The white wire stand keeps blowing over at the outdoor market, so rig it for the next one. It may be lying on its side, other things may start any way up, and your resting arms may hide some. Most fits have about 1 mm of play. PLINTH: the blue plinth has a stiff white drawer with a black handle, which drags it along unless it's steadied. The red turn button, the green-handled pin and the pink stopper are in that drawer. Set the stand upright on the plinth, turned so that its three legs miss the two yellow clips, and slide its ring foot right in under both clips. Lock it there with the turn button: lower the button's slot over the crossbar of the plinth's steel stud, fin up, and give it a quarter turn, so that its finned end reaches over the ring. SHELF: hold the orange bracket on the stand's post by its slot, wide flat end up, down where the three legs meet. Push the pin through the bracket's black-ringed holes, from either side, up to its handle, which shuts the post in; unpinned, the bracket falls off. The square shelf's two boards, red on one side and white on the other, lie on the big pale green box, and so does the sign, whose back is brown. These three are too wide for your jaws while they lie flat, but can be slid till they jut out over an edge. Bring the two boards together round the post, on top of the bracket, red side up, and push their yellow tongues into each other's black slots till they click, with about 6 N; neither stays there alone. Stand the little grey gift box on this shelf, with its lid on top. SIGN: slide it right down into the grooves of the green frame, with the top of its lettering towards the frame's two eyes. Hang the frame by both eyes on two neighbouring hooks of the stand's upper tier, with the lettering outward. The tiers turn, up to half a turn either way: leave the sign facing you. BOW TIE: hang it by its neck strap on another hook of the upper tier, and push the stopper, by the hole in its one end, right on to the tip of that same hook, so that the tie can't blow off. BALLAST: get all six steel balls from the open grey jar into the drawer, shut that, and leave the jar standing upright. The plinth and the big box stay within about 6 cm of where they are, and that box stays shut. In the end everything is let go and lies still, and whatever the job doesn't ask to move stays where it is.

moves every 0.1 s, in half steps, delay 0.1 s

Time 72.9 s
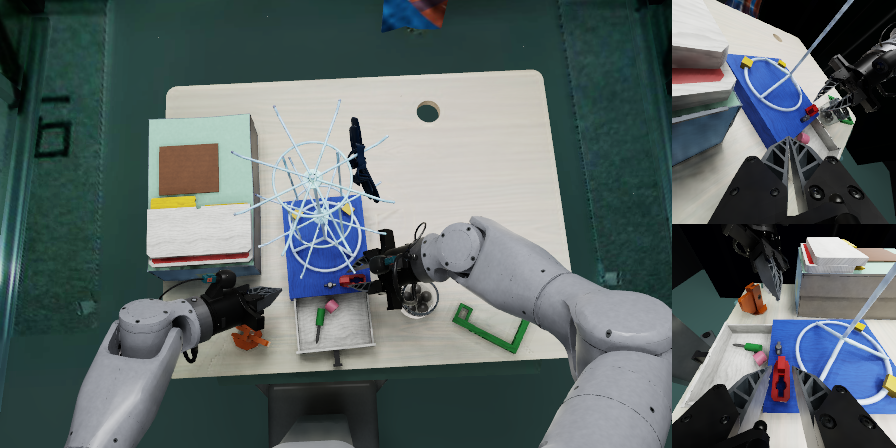C576 R505773291426567493491500600023e580670255 L475772285573559535568444453000e417691199

R496508497
R494508497
R494508497
R494508499
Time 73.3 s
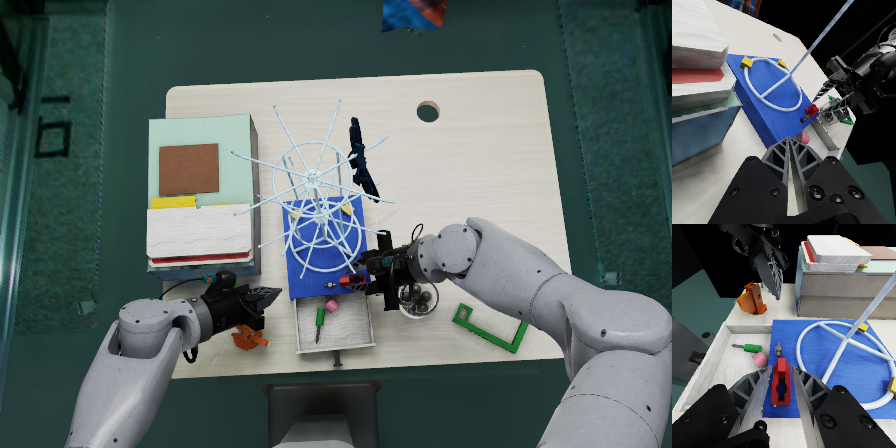C576 R504775291426567493491500600023e578671256 L475772285573559535568444453000e417691199

R494510497
R494508497
R496506497
R500504498500500500477
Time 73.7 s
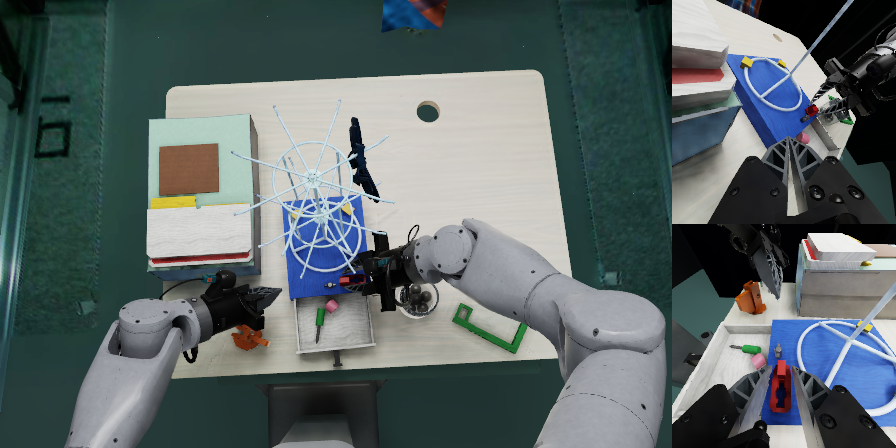C576 R502776290426567493491500600023e577672256 L475772285573559535568444453000e417691199

R502502500500500500477
R502502500500500500491
R502502498500500500492
R502502498500500500492
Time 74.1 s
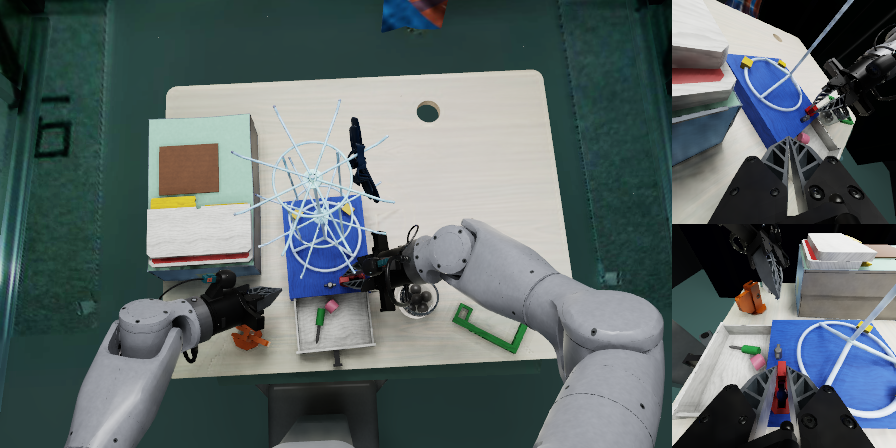C576 R502776290426567493491500600009e577672256 L475772285573559535568444453000e417691199

R502502500500500500492
hold
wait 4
R498478498
R496456497
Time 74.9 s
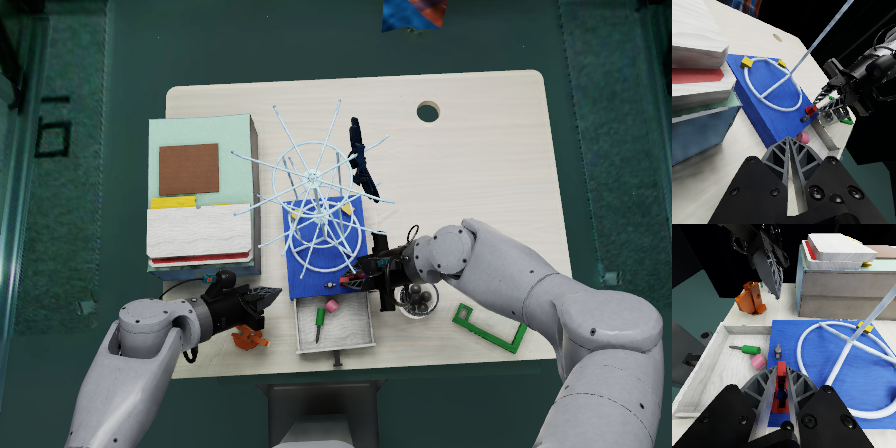C576 R502775290426567493491501600008e578671256 L475772285573559535568444453000e417691199

R486462500
R482484500
R477494497
R477494497
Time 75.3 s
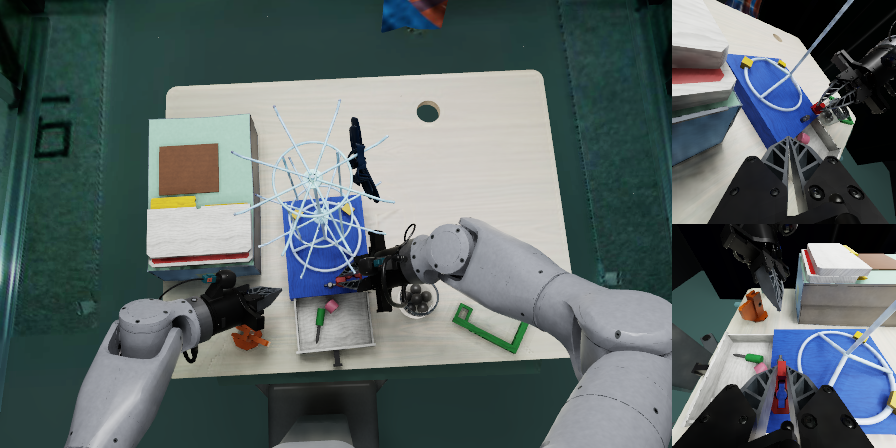C576 R500771290426567493491500600008e581669256 L475772285573559535568444453000e417691199

R477494497
R486496498
R486496498
R486496498
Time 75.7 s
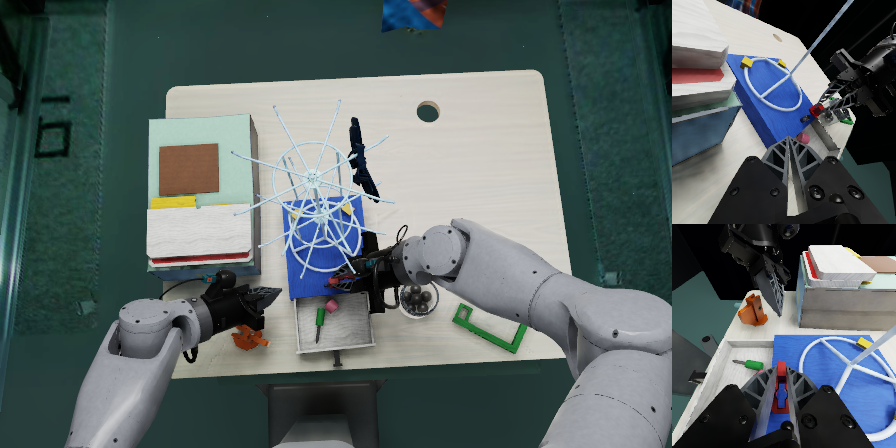C576 R497770289426567493491500600008e580669256 L475772285573559535568444453000e417691199

R481496496
R483498496
R485498496
R487498496
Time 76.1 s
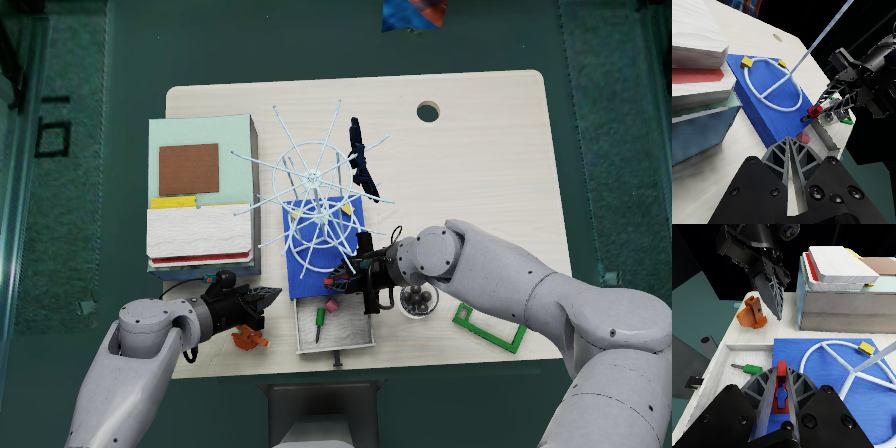C576 R495770289426567493491500600008e579670256 L475772285573559535568444453000e417691199

R485498496
R485498496
R485496496
R487498496
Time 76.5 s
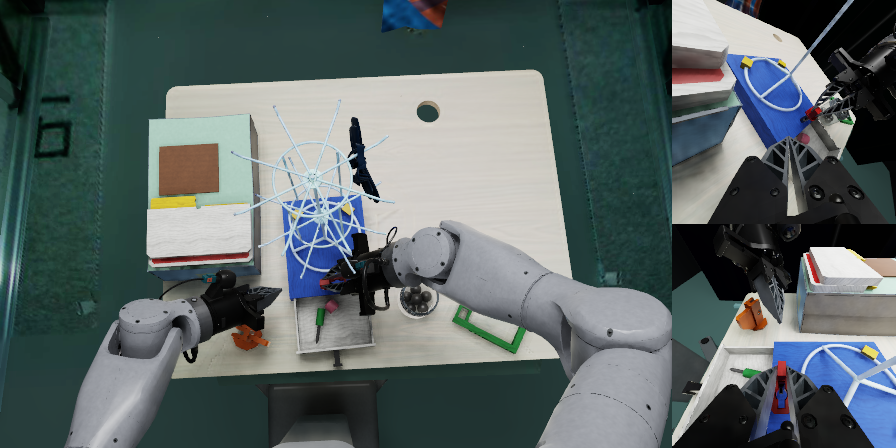C576 R493770288426567493491500600008e578670256 L475772285573559535568444453000e417691199

R487498496
R487498496
R485498496500498500492
R487498496
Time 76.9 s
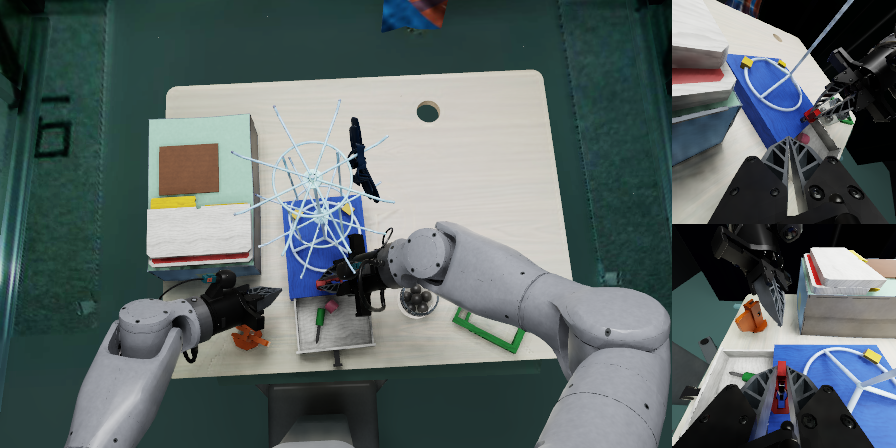C576 R491770288426567493491500600008e578671257 L475772285573559535568444453000e417691199

R490496497
R494496501
R496496501
hold
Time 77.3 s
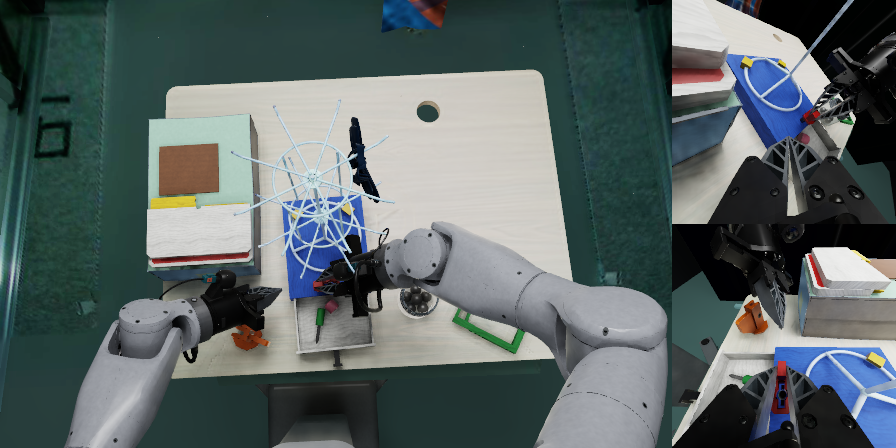C576 R490770288426567493490500600008e577671257 L475772285573559535568444453000e417691199

hold
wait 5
R498502500500498502492
R498502500503496506492
hold
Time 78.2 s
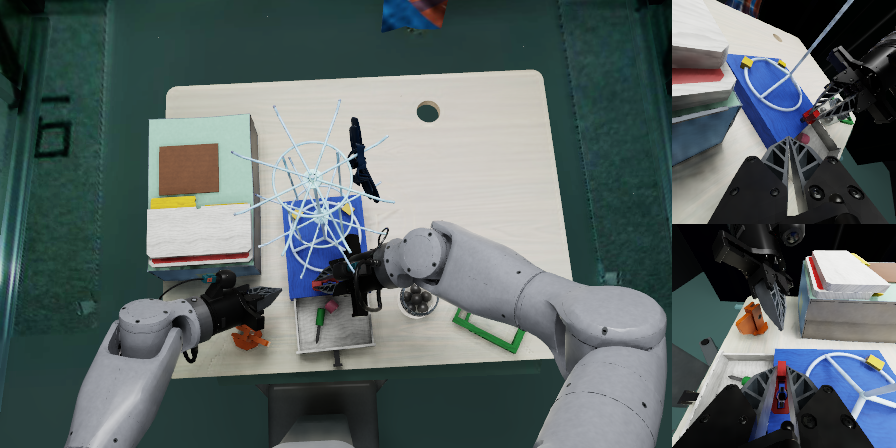C576 R490770288425566493489499599008e577671257 L475772285573559535568444453000e417691199

R500504498
hold
hold
hold
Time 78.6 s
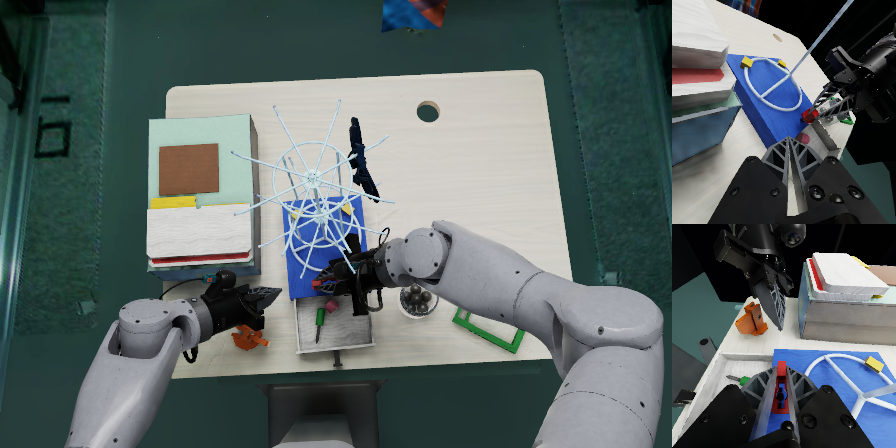C576 R490770288425565492489499599008e576671257 L475772285573559535568444453000e417691199

hold
R500504498
R500508498
R500510498
R500506498
R500506500
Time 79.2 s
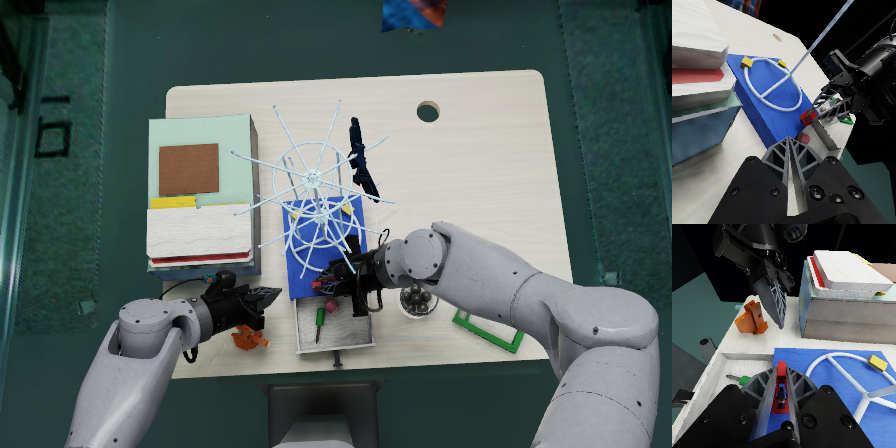C576 R490771288424565492489499599008e576672257 L475772285573559535568444453000e417691199

R500508500
R500510500
R498506500
R500506500
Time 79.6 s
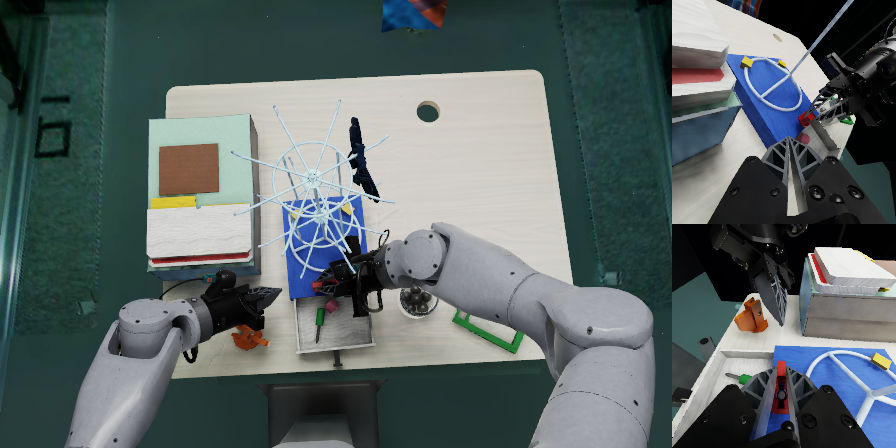C576 R490773288425565492488499599008e575673257 L475772285573559535568444453000e417691199

R500508500
R498510500
R498506498
R498506498
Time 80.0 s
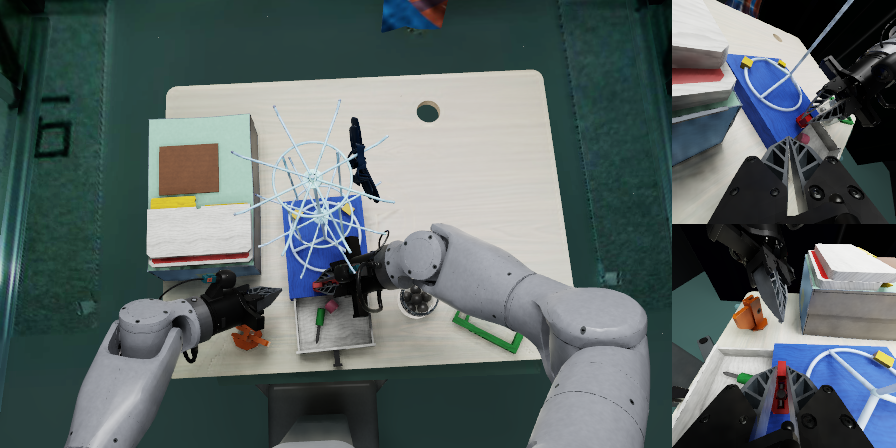C576 R490775288425565492489499599008e573674257 L475772285573559535568444453000e417691199

R500508500
R500510500
R500506500
hold
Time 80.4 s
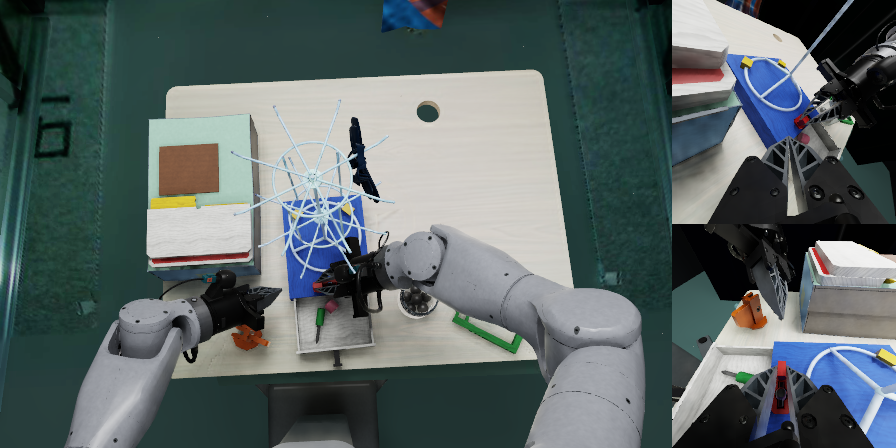C576 R490776288424565492488499599008e573674257 L475772285573559535568444453000e417691199

R500500500
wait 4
R500502500
R501502504500516500492
R499502508500532500492
R503500506500538500492
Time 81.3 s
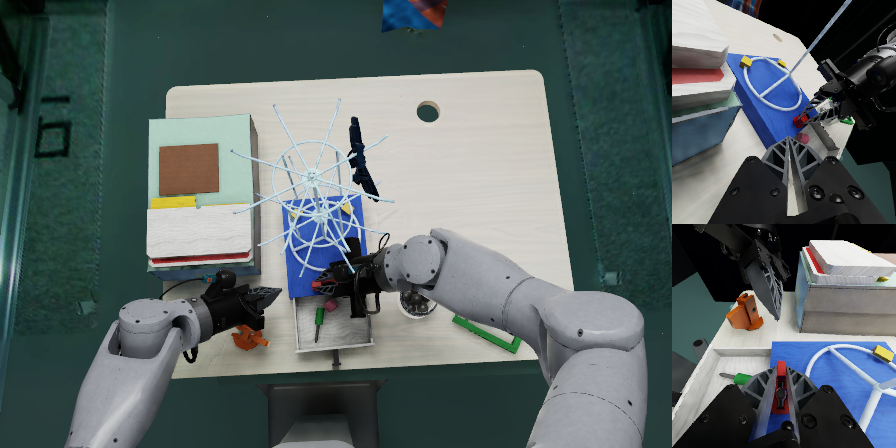C576 R489776289424565501500498600008e575675254 L475772285573559535568444453000e417691199

R505500505500540500492
R505500505498540500492
R505500505498538500492
R505500505500538500492
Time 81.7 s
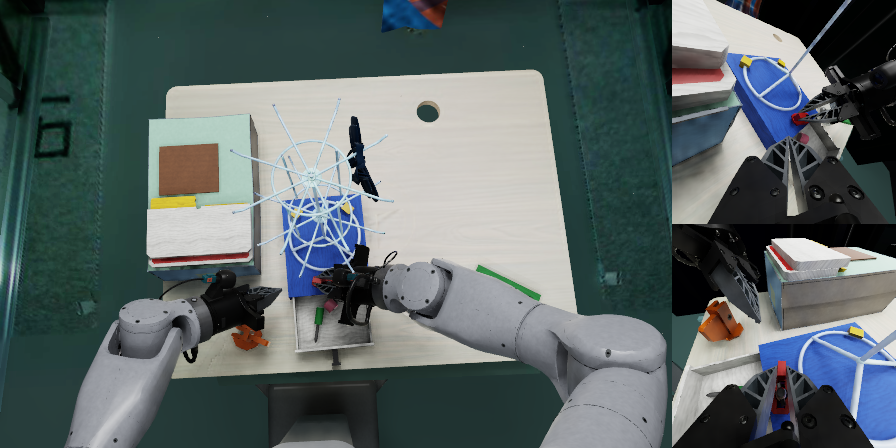C576 R490776291427565520525498597008e579676249 L475772285573559535568444453000e417691199

R507500505500538502492
R506500503500538502492
R506502503498540500492
R506502503498540500492
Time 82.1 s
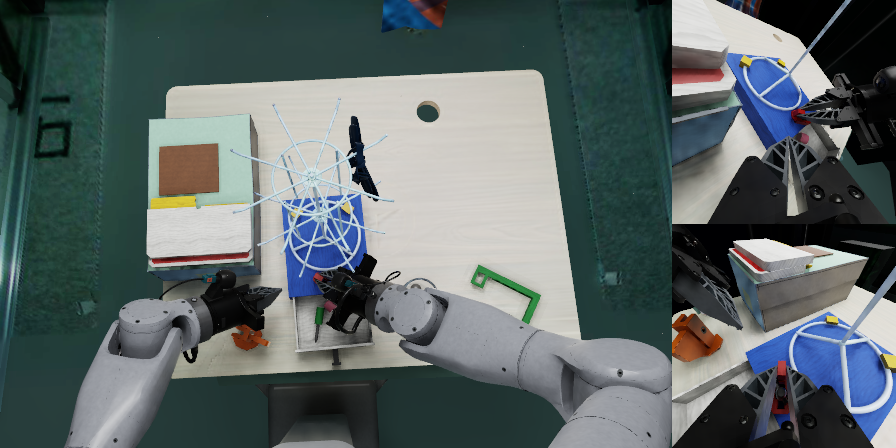C576 R491776293435565541552498585008e581678242 L475772285573559535568444453000e417691199

R504502503500538500493
R504502501498538500492
R504500501498538500492
R504500501500538500493
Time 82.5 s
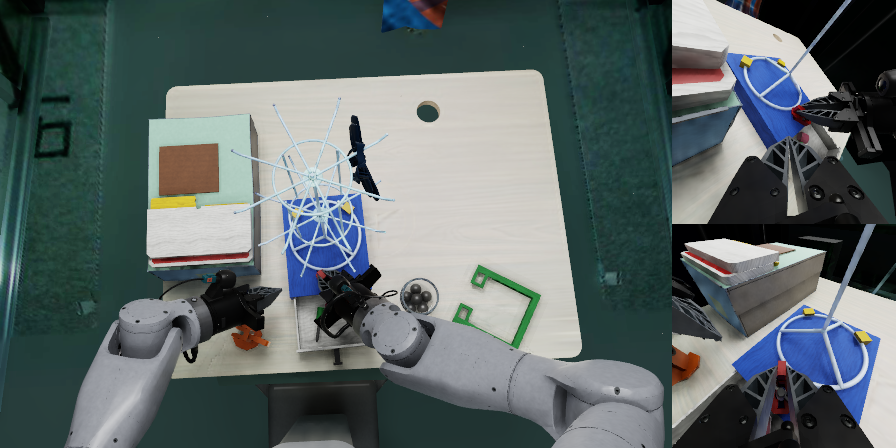C576 R492776294450565557574498567008e579682237 L475772285573559535568444453000e417691199

R504502501500538502492
R504502499498538502492
R504502499498538502492
R504500499498540502492
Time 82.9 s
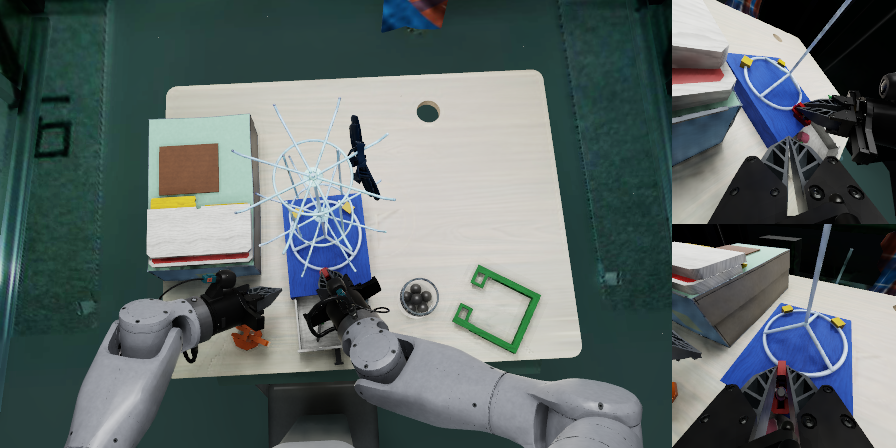C576 R494776295468565569590498544008e574686231 L475772285573559535568444453000e417691199

R504502499498540500492
R504502499500538500492
R502502500500538502492
R500502498498522502492
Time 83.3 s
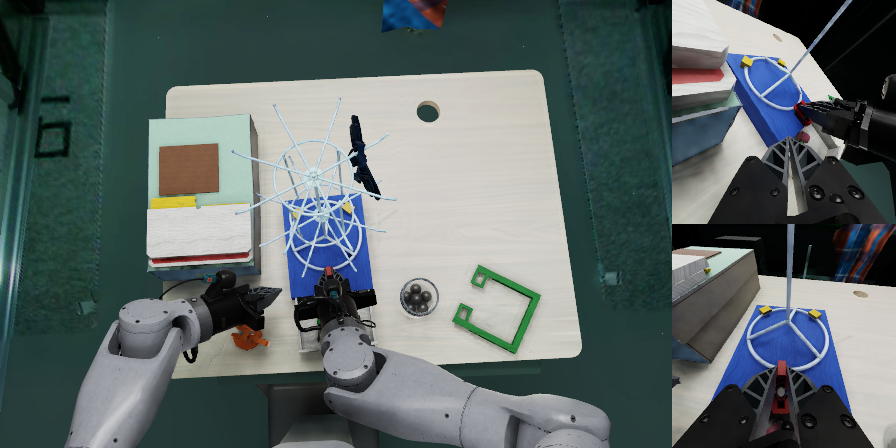C576 R496776296492565576599498513008e566691227 L475772285573559535568444453000e417691199

R496500497498506502492
hold
hold
R498500498500500500514
R498500498500500500512
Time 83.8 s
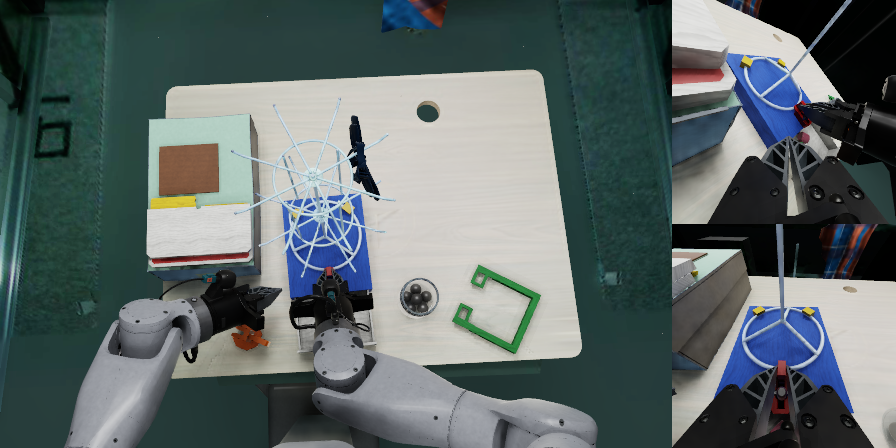C576 R496776296493565576599498510010e564692226 L475772285573559535568444453000e417691199

R498500500500500500508
hold
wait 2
R502492498492500499500 L493496491504508501514
R501482494484502498500 L484494484508518503514
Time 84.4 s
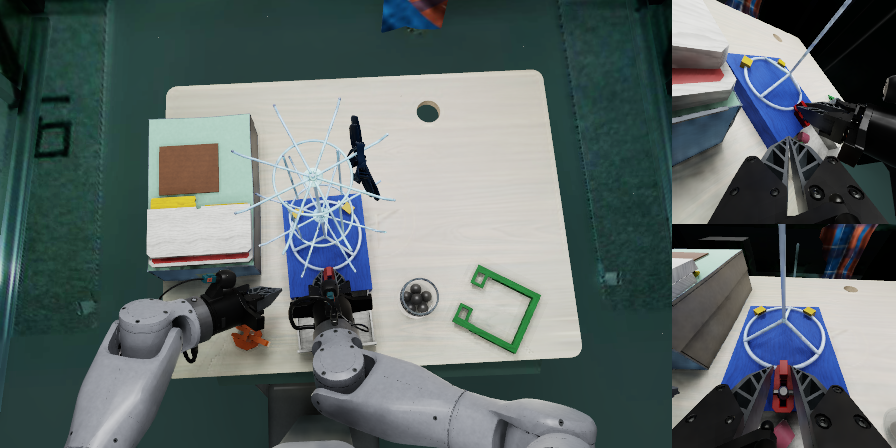C576 R496776294493568573599498511019e564692226 L475771284574558534567444450004e416690199

R500470500484502500500 L479494481508522503510
R500476502490500501500 L482496488506514503500
R501488494490502501500 L482498486506514503515
R500496482486504502500 L483494480508520503515
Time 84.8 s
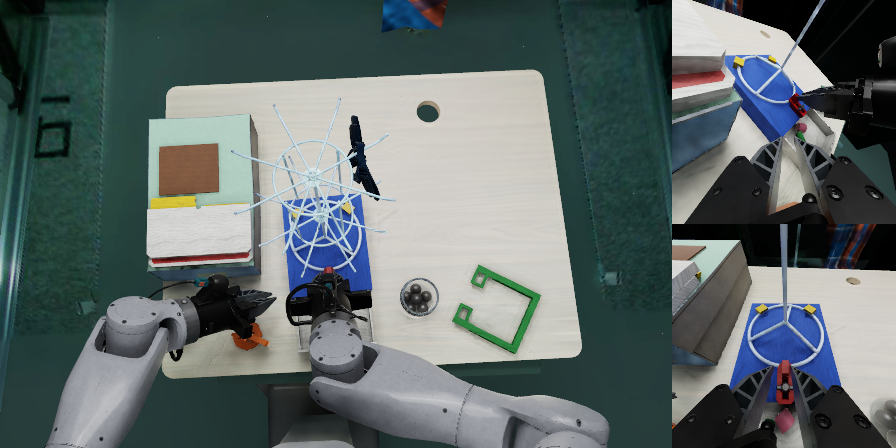C576 R495772294494574567600499510019e567691227 L471770281576558529562448441017e412689200

R495494478486504504500 L477496481511522505507
R498496484490502503500 L482496488508514503500
R498500482490502503507 L485498490504512503500
R497502474486504504507 L486498486506516503500
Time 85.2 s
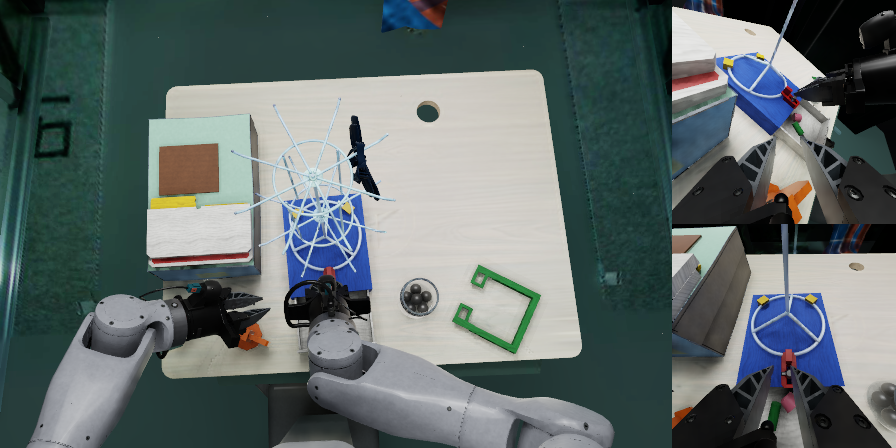C576 R494772289493580559600503508023e567691226 L468769277579558522554454430028e407686201

R494500471484506504500 L484496488508516503500
R494500472484506504500 L484498488506516503500
R493500481488504504500 L489498491504512501500
R496500484490502503500 L483498490508518503500
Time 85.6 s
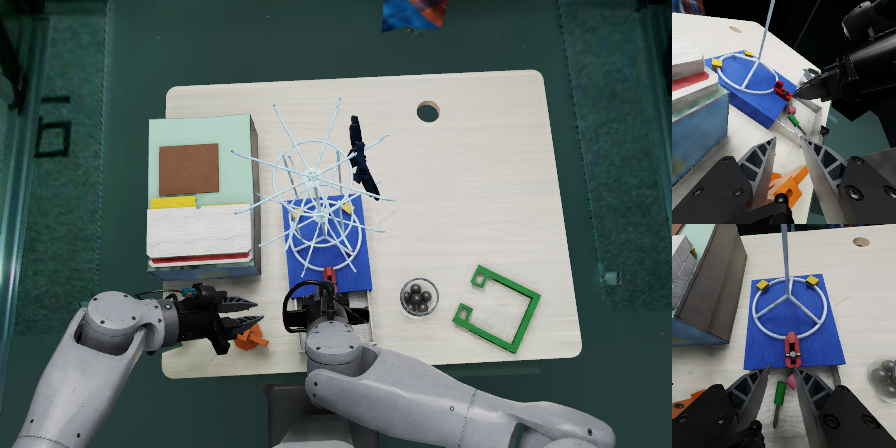C576 R494772284493586551600505504026e567691224 L465768275580558517547458422028e405685203

R498502482488502504500 L478498483513526504500
R500504488490504503500 L478498489511520505500
R500504488488504504500 L481500490511522505500
R500504484486504504500 L482500488513528504500
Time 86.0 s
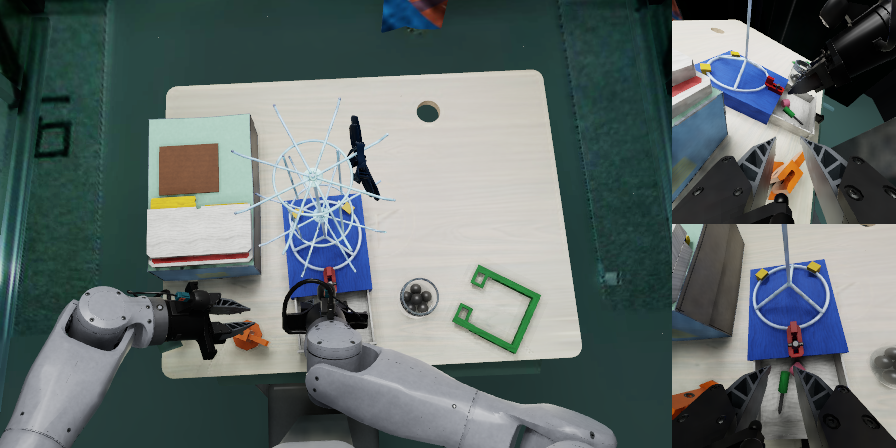C576 R493773280492590543600508501026e568691224 L461768271581559507533466412028e401683206

R500502488490504503500 L483500494510520503500
R501504490490504503500 L483500496510520503500
R503506490488504504500 L483502492511526505500
R503504492490502503500 L486500498509522505500
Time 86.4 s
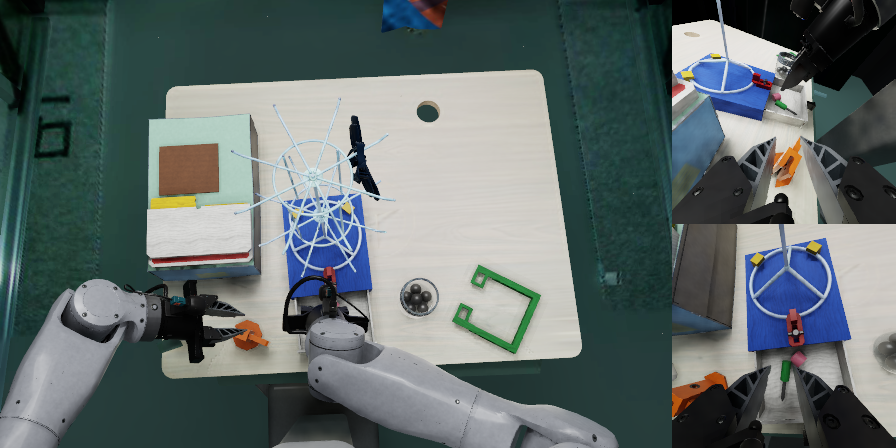C576 R493774278491593537599511498026e568691223 L459768270580560499519473406028e400682209

R503504492490502503500 L486502500511522505500
R503506490488504504500 L486504500513524504500
R501504492490504503500 L486504502510520503500
R503504494492502501500 L488502502508520503506
